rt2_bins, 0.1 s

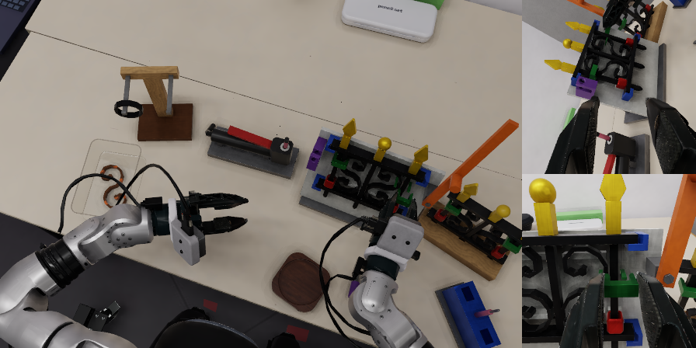R 374 -172 171, 99 -8 -10, -8 -100 0, 24. L 274 69 174, 45 -88 -13, -54 -16 -82, 36. Camera 75 -34 922, 34 12 -93, 32 -95 0

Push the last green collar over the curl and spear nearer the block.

0 128 128 129 128 128 128 213 128 128 128 128 128 128 143
